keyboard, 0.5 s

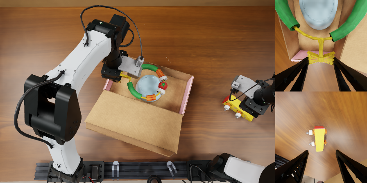R 408 679 181, 7 99 13, 60 -14 79, 68. L -75 676 289, 7 100 -5, -24 -3 -97, 61. Camera 788, 0 95 30, 100 0 0

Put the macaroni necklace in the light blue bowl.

R> x1 L> d14 f3 w3 e2 x11
